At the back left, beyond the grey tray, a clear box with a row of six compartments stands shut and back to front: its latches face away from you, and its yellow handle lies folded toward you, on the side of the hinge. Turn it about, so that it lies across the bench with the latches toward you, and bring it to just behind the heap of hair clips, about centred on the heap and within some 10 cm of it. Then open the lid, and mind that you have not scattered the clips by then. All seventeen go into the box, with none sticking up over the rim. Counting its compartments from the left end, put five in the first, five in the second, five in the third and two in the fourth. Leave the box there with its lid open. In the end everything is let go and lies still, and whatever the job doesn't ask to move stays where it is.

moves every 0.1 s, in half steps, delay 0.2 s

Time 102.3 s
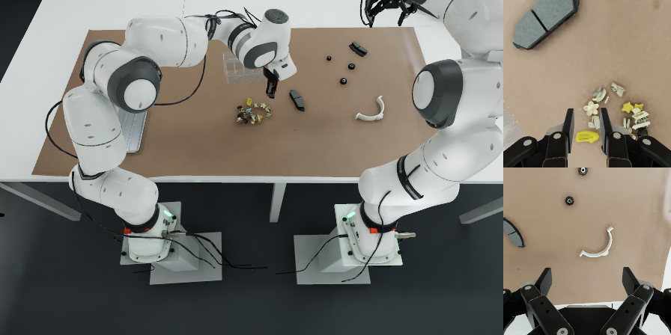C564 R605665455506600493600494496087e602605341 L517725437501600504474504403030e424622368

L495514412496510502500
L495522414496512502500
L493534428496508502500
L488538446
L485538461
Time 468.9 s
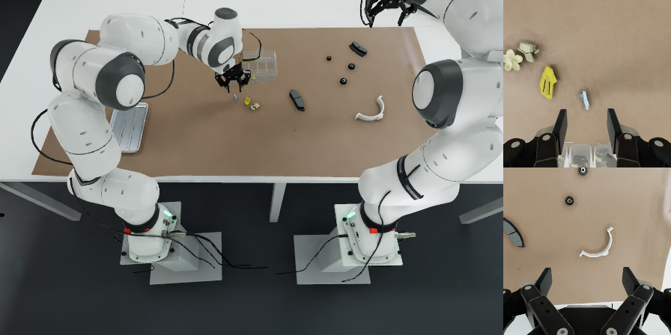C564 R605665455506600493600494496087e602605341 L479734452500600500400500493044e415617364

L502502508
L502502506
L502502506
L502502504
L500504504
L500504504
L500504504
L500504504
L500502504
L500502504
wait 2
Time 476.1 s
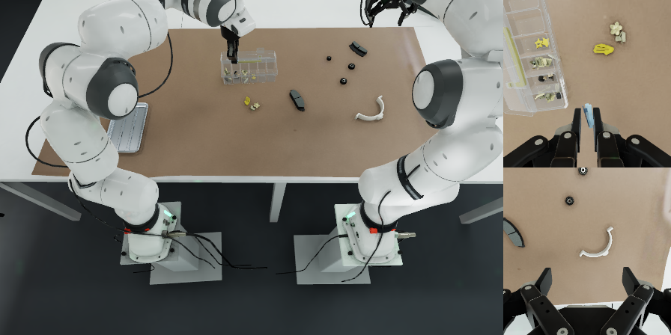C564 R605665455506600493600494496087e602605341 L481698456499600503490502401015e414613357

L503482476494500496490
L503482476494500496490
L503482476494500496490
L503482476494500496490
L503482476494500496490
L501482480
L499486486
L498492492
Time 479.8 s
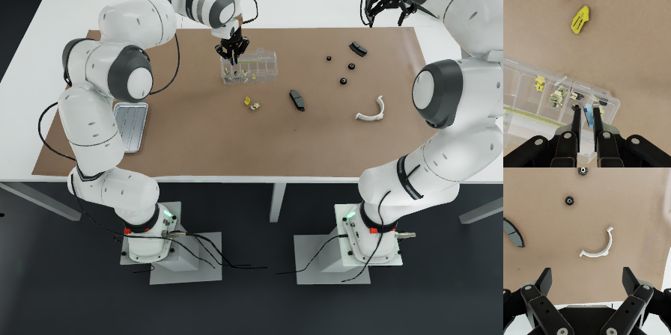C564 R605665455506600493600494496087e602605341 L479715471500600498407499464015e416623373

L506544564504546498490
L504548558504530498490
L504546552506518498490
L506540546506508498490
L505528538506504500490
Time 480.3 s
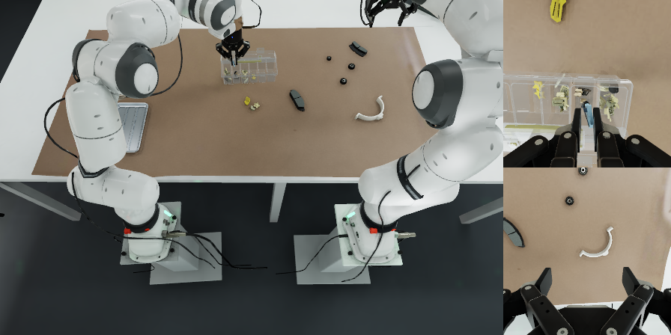C564 R605665455506600493600494496087e602605341 L479722477499600497400499492015e417628379

L505522534
L505520532
L505522534
L503524534
L503526534
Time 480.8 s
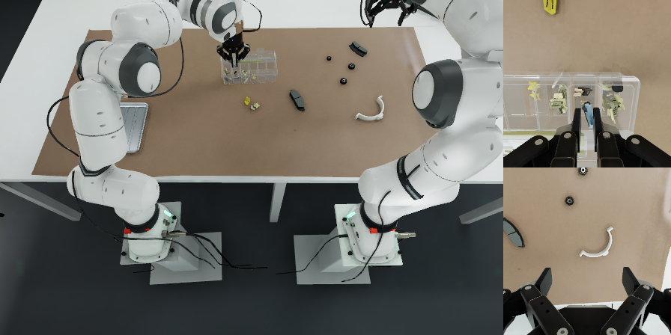C564 R605665455506600493600494496087e602605341 L479726479499600497400499494015e417630382

L503524532
L503518532
L503514532
L503510530
L503508530
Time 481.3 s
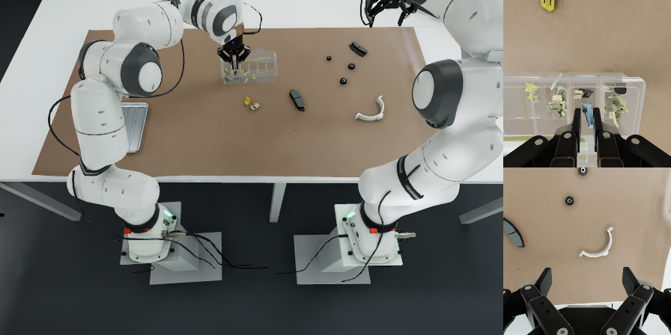C564 R605665455506600493600494496087e602605341 L479729479499600497400499495015e418631383

L501508530
L501508530
L501508530
L503508530
L503508530
L503508524
L505506520
L505504518
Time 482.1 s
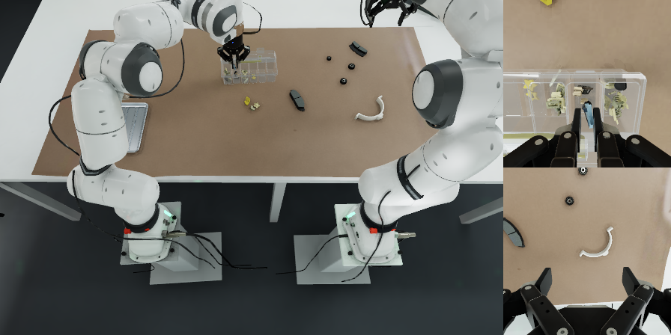C564 R605665455506600493600494496087e602605341 L479730481499600499400499495015e418632383

L505504518
L503504518
L503504518
L503504516
L503506516
L503506516
L503506516
L503506516
L503504516
L503504514
L502504510
L502502508
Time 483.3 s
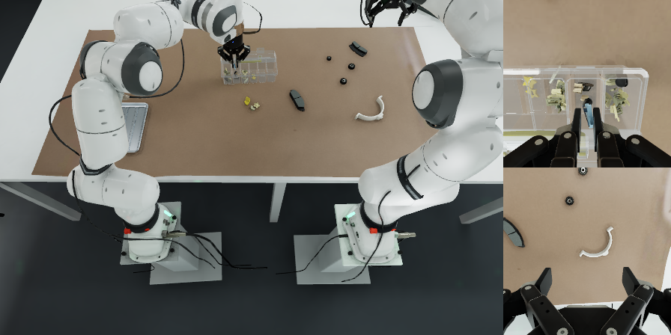C564 R605665455506600493600494496087e602605341 L479730482499600499400499496015e417632384

L504500506
L504500504
L502500504
hold
hold
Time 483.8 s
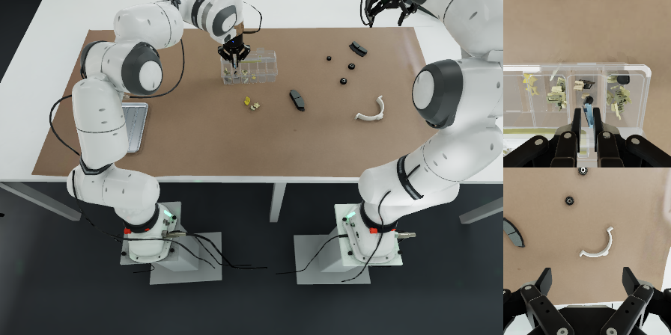C564 R605665455506600493600494496087e602605341 L479730483500600500400500496015e417633385

L500500502500496500514
L500500502500496500507
L502500502500498500507
hold
hold
hold
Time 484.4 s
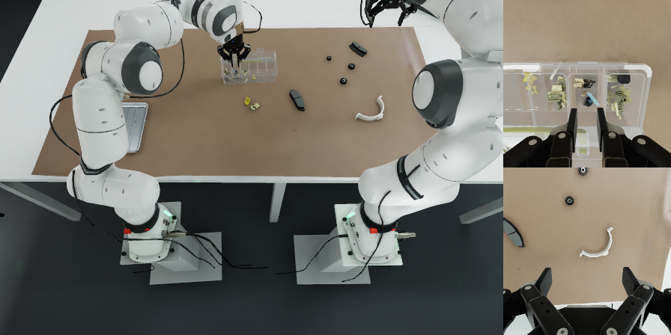C564 R605665455506600493600494496087e602605341 L479730483500600500400500495022e417633385

hold
hold
hold
hold
hold
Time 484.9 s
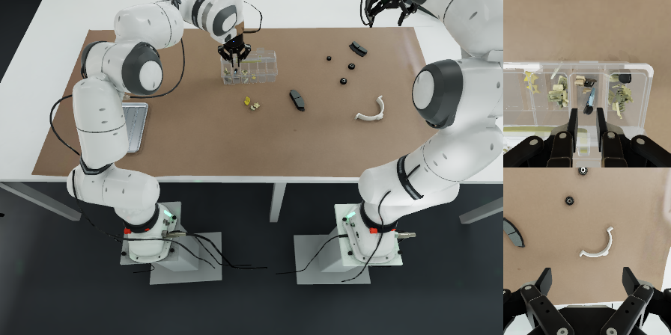C564 R605665455506600493600494496087e602605341 L479730483500600500400500495022e417633385

hold
L498482498
L498462498
L507462470500502500516
L516468437498504500516
L519478411498506502515
L518482391498506502500
L514482383500506504500
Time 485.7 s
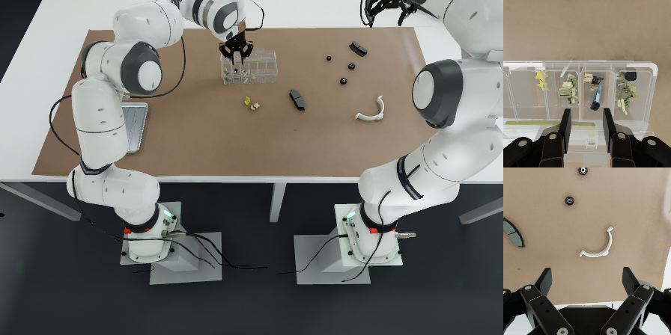C564 R605665455506600493600494496087e602605341 L483727482501600500400501496037e417632384

L510482386
L510486384502504502500
L510490384502504500500
L510492386502504500500
L501494412
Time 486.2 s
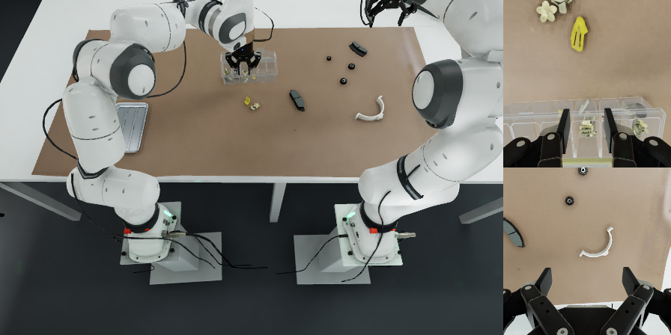C564 R605665455506600493600494496087e602605341 L489726466499600499400499500038e417625376

L495506428
L494518442500500498500
L496526448
L496522454
L495520462
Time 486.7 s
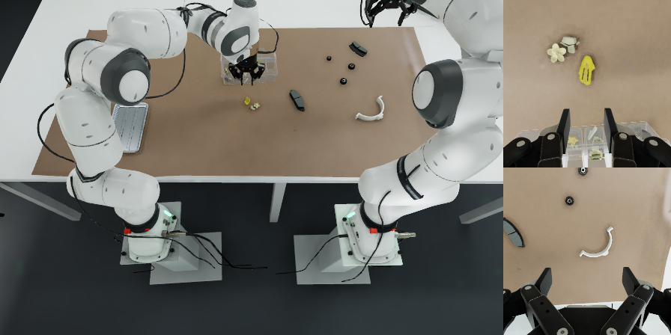C564 R605665455506600493600494496087e602605341 L492728454498600500400498503038e417621370

L493516470
L493514474
L493514478
L493514480
L493516482
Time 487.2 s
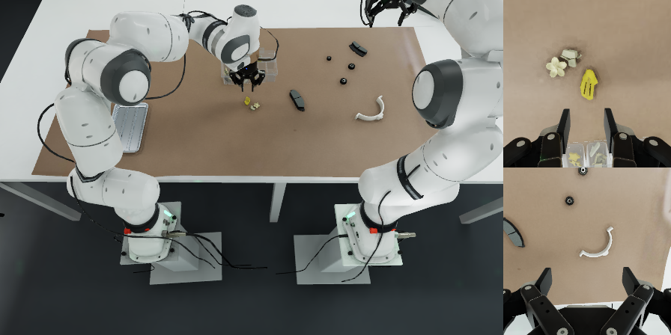C564 R605665455506600493600494496087e602605341 L492732451499600500400499504038e417621370

L493516484
L493514486
L494510488
L494506490
L494506490
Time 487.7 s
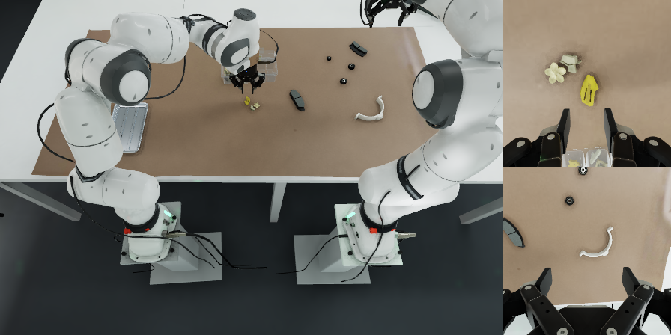C564 R605665455506600493600494496087e602605341 L492734450499600500400499503038e417621370

L494506492
L494506490
L494506490
L494506490
L494504492
L494504492
L494504490
L494502490
L496500490
L496500492
